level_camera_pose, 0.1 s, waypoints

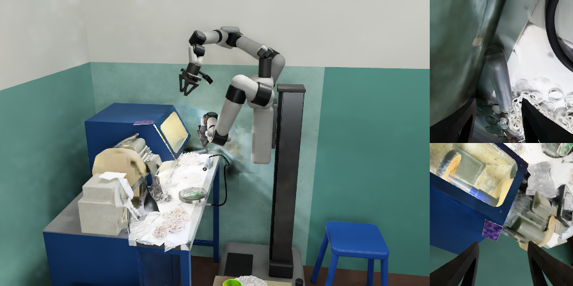R -140 373 1705, -39 92 -4, 43 14 -89, 48. L -68 757 2075, -15 94 29, 22 32 -92, 44. Camera 834, 0 34 94, 100 0 0
R465593676461592496543514411048 L483689769485594529522532408044

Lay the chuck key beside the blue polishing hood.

R465593676461592496543514411049 L482694770485594529522532408045
